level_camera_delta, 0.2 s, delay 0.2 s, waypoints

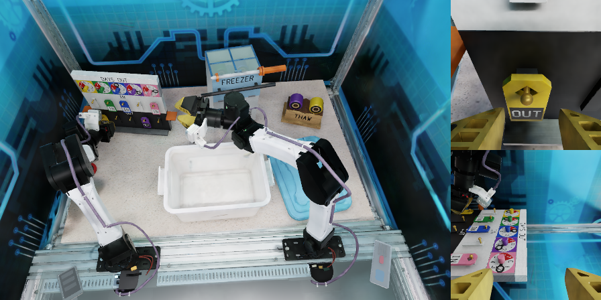R -139 644 542, -98 0 21, 0 -100 0, 52. L -495 885 682, 9 37 93, 100 -1 -9, 41. Camera 945, 0 85 53, 100 0 0

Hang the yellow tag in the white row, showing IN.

R500500500500500499501 L496490507503499501482
